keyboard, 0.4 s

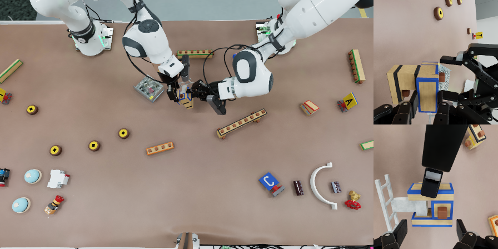R -62 908 488, 22 95 -22, -2 -22 -98, 76. L 1 901 488, -84 52 17, -48 -85 20, 31. Camera 1038, -2 94 35, 100 2 0

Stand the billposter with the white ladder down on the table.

R> d2 f10 s3 x1 L> x30
